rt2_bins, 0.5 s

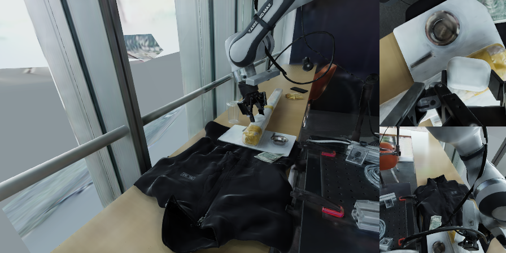R 539 -182 85, -34 2 -94, 42 90 -13, 55. Camera 345 571 404, 54 -73 -42, -82 -56 -8

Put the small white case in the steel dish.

0 90 126 123 111 136 128 197
